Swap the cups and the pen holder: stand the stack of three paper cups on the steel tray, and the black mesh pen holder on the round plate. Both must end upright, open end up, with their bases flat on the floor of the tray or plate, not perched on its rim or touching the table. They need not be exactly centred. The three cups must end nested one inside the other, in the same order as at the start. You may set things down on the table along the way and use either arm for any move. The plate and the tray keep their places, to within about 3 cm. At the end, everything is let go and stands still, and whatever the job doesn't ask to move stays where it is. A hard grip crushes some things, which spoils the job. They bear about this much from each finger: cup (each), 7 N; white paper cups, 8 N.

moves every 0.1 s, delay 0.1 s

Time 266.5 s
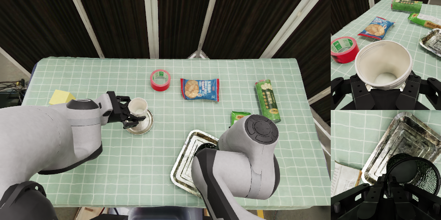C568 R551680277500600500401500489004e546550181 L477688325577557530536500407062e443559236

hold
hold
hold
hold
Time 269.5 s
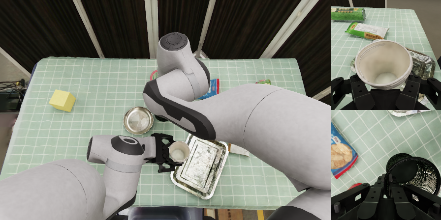C568 R505680334499600500441500419004e555566238 L518687278582557503504500400062e447553218

R469506506500490499496 L525506490500504500500
R468508503500490500496 L525507493501504500500
R468508502500491500496 L526508493501504500500
R472508499500492500496 L524508496500503500500
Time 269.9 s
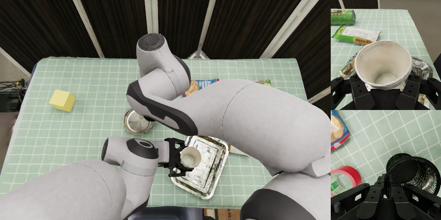C568 R491683336500600500454500411004e551571244 L528689274582557498498500400062e452554220

R476507497500493499496 L520508498500502500500
R483506497500494500496 L515506500500502501500
R491503500 L508504500
R493503500500498500496 L507503500
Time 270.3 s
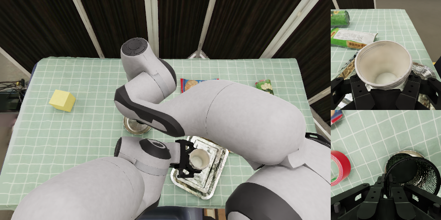C568 R482685334500600500463500407004e547574246 L536692273582557495495500400062e457556223

R492503498500498500496 L507504501500502500500
R489504497500497500496 L509505501
R492503498 L508504501
R495503500501498500496 L505503500
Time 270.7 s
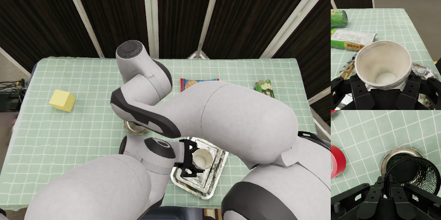C568 R478686333500600499466499406004e546575247 L539693273581558494493500400062e459558225

R494503499 L506502501500501499500
R493503498500498500496 L506504501
R494503498 L506504501
R497502501 L503502500
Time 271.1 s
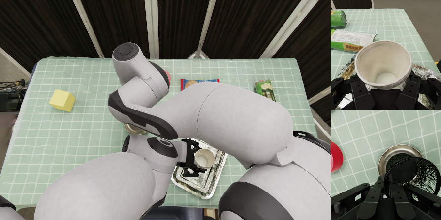C568 R476687331500600499469499405004e545575247 L541694273582557493492500400062e460559226

R499501502
R500500502
hold
hold
hold
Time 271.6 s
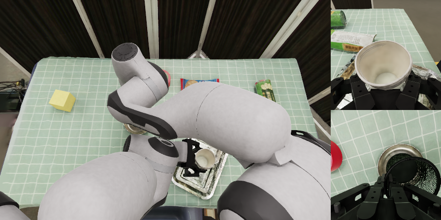C568 R476687332500600499469499405004e545576247 L541694273582557493492500400062e461559226

hold
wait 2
R498510500 L500514500
R496520499 L500527500
R496521500 L501528500
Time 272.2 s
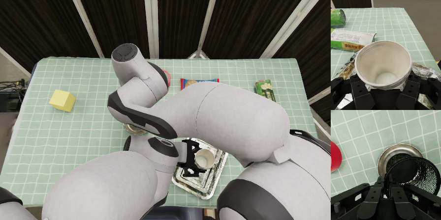C568 R475690331500600499469499405004e545577248 L541698273582557493492500400062e462560228

R499514501 L502516502
R501504501 L501504502
R500503500 L500504500
R499503500501499500534 L500504499500501500523
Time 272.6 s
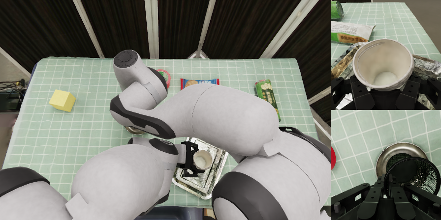C568 R475695331500600499469499405004e544579250 L541704273582557493492500400062e466564232

R499503500501499500534 L501502500500501500523
R500503500500500500532 L500500501500500500519
R501501500500500500523 L500500500500500500511
R500493501500500500514 L492495500
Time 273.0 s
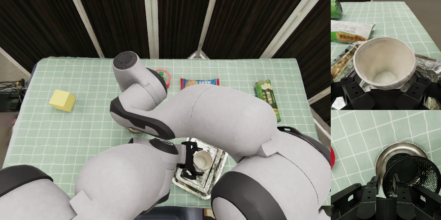C568 R475696331500600500470500405029e544579250 L541705273582557493491500400084e466564233

R500487500500500500505 L485489501
R500478499 L476482501
R500475498 L473478501
R500473498 L474477500
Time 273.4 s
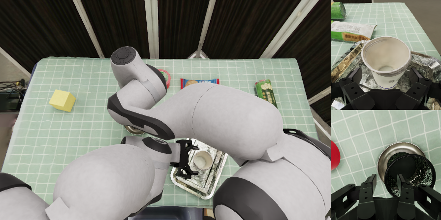C568 R474689332500600500469500405038e544577248 L535701274582557494492501400085e461561230

R501474499 L475475500
R501474499 L480471500
R501474499 L483469499
R500485498 L491481498
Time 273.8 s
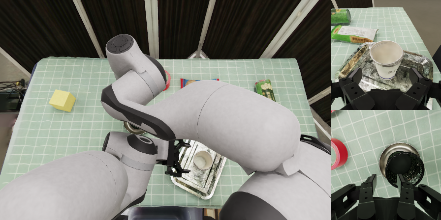C568 R475678332500600500469500405038e544573245 L526690275582557494492501400085e452555223

R500496498 L496495498
R500504499 L500504498
R500502500
hold
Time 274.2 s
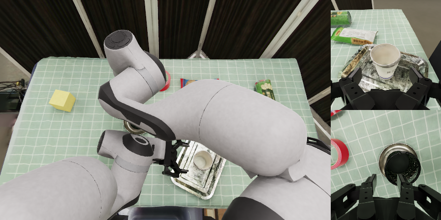C568 R474676332500600500469500405038e544572243 L524687275582557493491500400085e449553220

hold
hold
hold
hold
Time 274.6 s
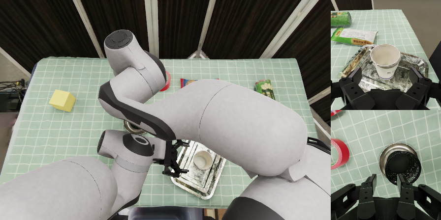C568 R475676332500600500470500405038e545572243 L524687275582557493491500400085e449553220

hold
hold
hold
hold
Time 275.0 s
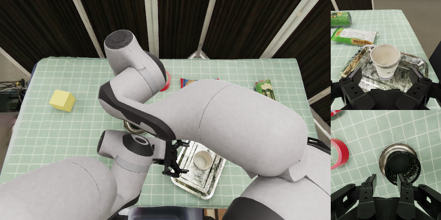C568 R474676331500600500470500405038e545572243 L524687275582557493491500400085e449553219

hold
hold
hold
hold
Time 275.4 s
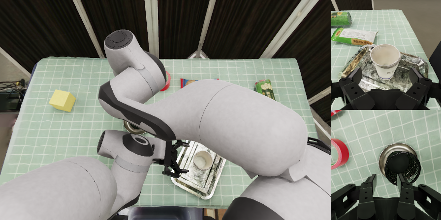C568 R474676331500600500470500405038e545572243 L524687275582557493491500400085e449553219

done
